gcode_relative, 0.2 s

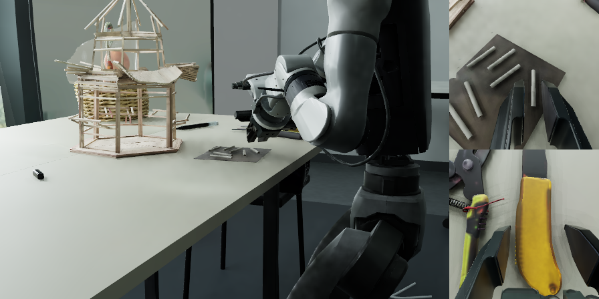R 245 -371 15, 48 13 -86, 27 -96 1, 53. L 214 -37 32, 51 -64 -57, -79 -62 0, 15. Camera -128 922 199, 38 -91 -18, -92 -39 0

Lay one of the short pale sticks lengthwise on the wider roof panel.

T1 G91 G1 X-7.1 Y-3.3 Z20.7 A-0.1 B0.1 C-0.1 S53.5
T2 G91 G1 X0.8 Y-2.4 Z-7.7 A0.0 B0.0 C0.0 S16.3
